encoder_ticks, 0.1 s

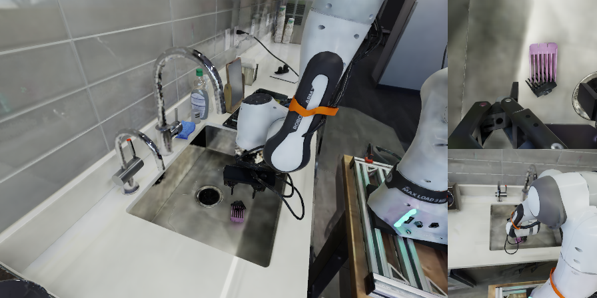R joints 13 26 -3 -145 5 172 84, 432 74 130, -1 0 -100, 98 20 -1, 68. Camera 337 568 688, 26 -75 -60, -93 -37 5
2201,2343,2017,394,2103,4002,3006,68

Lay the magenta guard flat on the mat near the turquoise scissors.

2198,2366,2021,417,2113,3999,3004,67
